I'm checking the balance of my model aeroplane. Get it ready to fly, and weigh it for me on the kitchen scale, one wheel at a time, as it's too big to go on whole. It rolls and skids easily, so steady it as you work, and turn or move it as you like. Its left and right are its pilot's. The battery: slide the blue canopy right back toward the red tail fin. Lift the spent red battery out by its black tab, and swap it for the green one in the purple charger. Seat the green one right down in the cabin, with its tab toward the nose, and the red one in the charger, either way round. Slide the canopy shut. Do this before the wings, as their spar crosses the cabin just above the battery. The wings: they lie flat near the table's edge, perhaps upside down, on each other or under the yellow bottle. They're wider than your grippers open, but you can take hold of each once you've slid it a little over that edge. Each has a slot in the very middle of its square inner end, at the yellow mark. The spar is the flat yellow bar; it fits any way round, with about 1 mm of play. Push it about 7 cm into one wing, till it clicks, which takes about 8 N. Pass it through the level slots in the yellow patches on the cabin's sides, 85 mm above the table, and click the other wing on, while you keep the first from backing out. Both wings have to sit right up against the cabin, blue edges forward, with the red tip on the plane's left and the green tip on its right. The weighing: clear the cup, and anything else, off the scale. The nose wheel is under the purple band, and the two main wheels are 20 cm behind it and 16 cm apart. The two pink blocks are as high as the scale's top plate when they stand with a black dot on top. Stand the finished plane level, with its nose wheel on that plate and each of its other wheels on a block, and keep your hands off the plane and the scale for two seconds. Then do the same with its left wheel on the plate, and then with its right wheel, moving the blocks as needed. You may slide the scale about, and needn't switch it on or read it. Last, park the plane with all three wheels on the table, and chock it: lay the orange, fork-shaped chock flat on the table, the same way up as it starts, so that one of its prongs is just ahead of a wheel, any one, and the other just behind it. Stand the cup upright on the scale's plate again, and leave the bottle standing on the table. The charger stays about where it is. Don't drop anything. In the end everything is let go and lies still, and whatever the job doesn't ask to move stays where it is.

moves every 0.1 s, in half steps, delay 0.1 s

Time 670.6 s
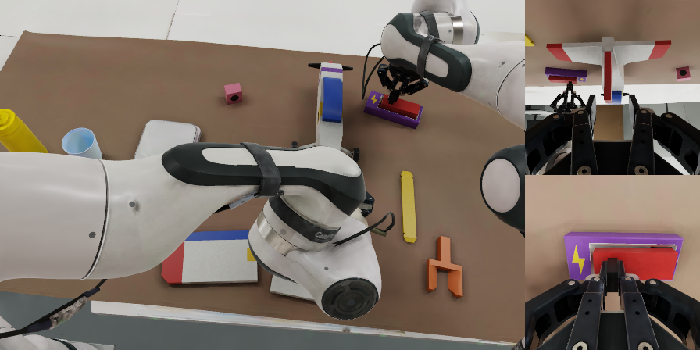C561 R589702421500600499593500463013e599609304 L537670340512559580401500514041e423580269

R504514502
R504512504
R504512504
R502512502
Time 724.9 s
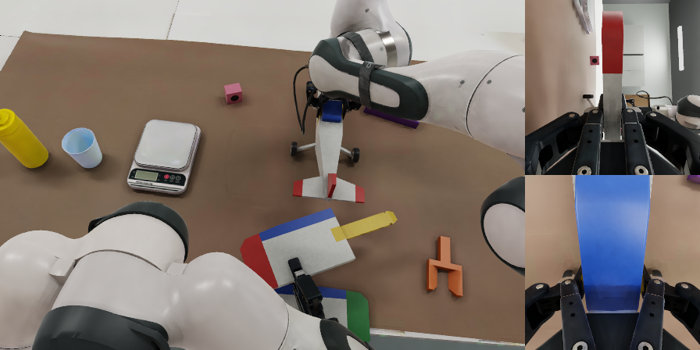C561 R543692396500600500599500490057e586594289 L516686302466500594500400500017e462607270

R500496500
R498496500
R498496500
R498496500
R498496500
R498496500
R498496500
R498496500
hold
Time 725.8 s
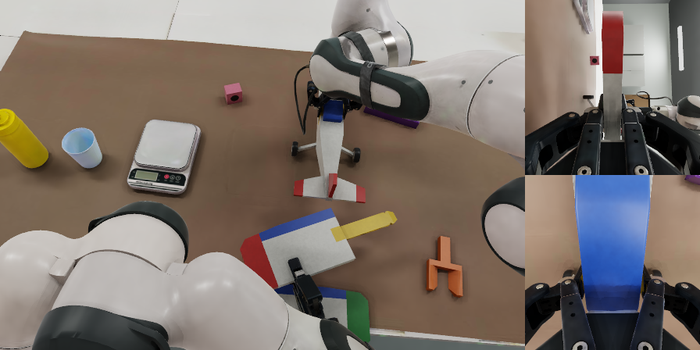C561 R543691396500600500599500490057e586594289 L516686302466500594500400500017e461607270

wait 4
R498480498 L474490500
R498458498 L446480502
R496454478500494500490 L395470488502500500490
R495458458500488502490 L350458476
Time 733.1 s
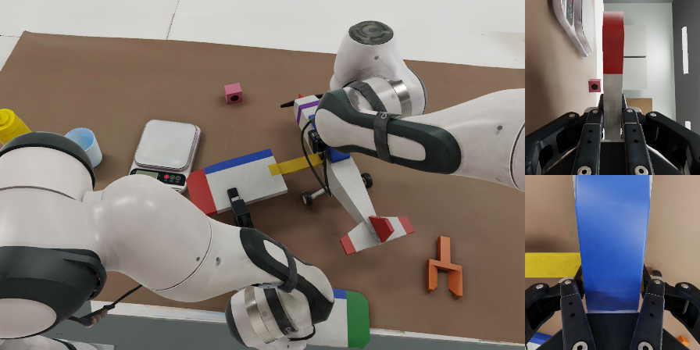C561 R542691368500600499594501533057e590581268 L485691343467500594500400500017e441593282

L535504511
L535506511
L535508511
L533508511
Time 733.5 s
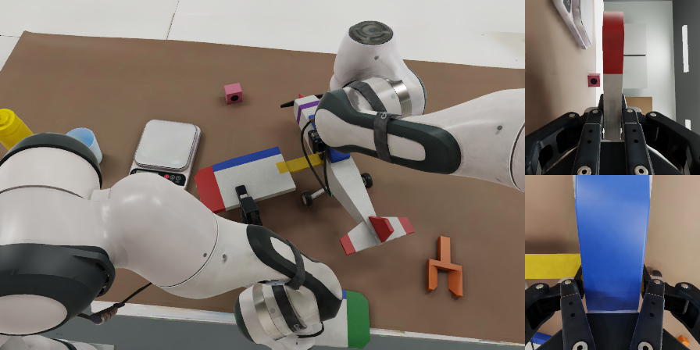C561 R542691368500600499594501533057e590581268 L490691345467500595500400500017e443595283

L533508509
L531506510
L531506510
L533504511
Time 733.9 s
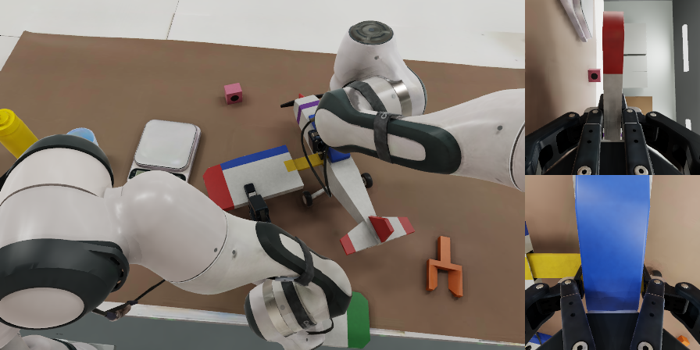C561 R542691368500600499594501533057e590581268 L494692346467500595500400500017e445597284

L535504511
L541504513
L545504515
L547504516
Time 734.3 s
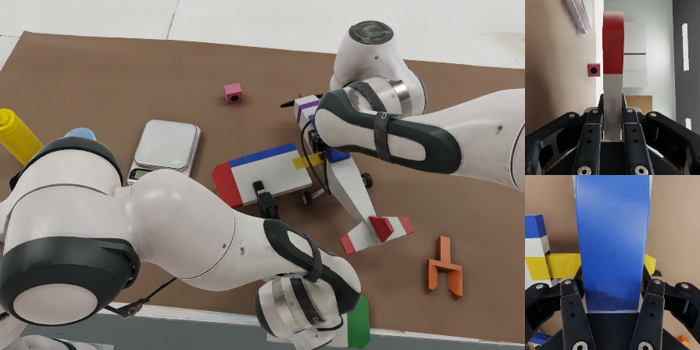C561 R542691368500600499594501533057e590581268 L500692348468500595500400500017e447599285

L547506516
L541506515
L535506511
L529506510
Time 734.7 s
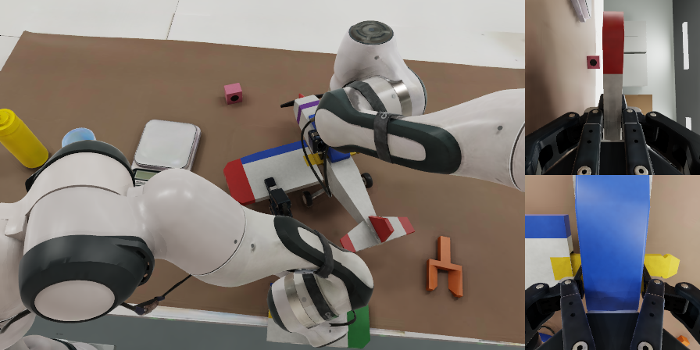C561 R542691368500600499594501533057e590581268 L506692350467500595500400500017e450602286

L527506508
L519506507
L512506503
L506504502
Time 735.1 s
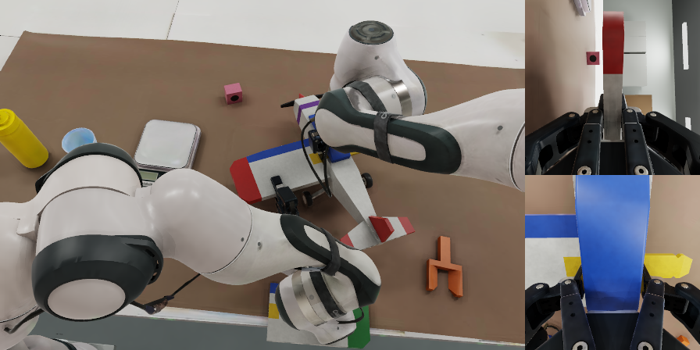C561 R542691368500600499594501533057e590581268 L509692351467500594500400500017e451604287

L504504502
L504504502
L502504502
L502504500
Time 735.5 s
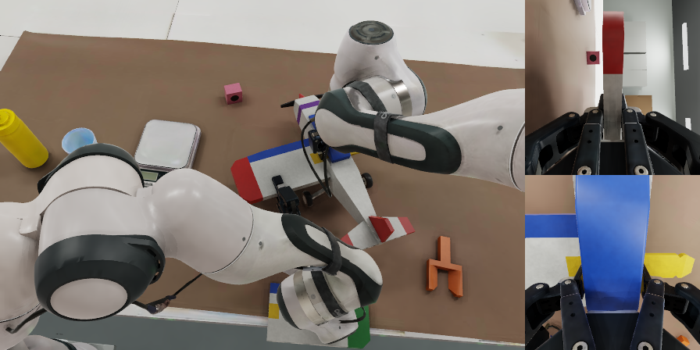C561 R542691368500600499594501533057e590581268 L509692351467500594500400500017e452604287

L500504500
L500504500
L500504500
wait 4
L500502500500500500539
L500502500500500500539
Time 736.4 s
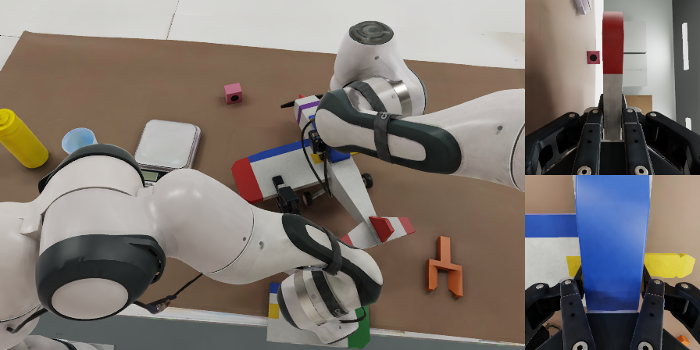C561 R542692368500600499594501533057e590581268 L509692351467500594500400500017e452605287

L500502500500500500539
L500500500500500498528
L500496502500500498515
L500492502
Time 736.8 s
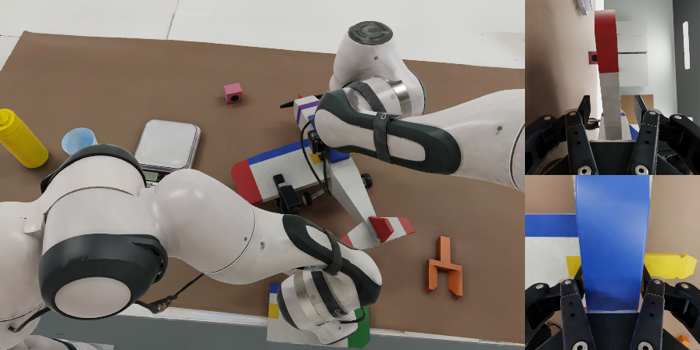C561 R541691368500600499594501533057e590581268 L509693351467500594501400501056e452605287

L500494500
L498494500
L498496500
L498496500
L498496500
L498496500
L498496500
L498496500
L496496500
L496498498
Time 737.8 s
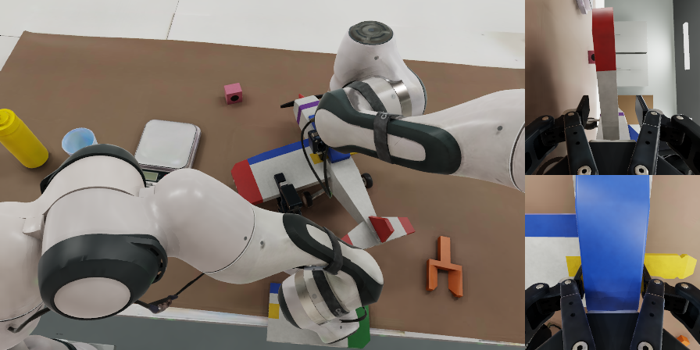C561 R542691368500600499594500533057e590581268 L510693351467500594500400500056e452605287

L496500498
L496500498
L494502498
L502502476
L510502453
L519502428
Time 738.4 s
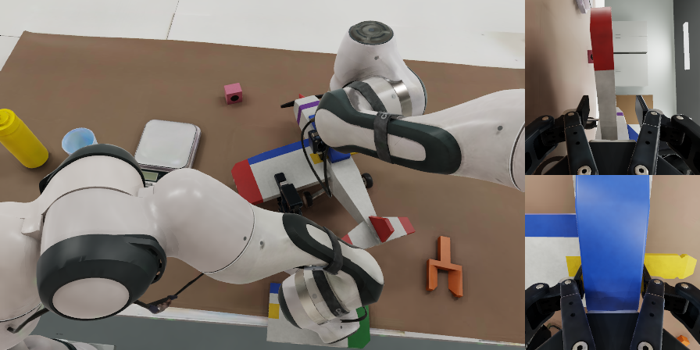C561 R542691368500600499594500533057e590581268 L510693351468501595500400501056e452605286

L523500412
L505492415500492494500
L490486429499486488500
L456482429494472474500
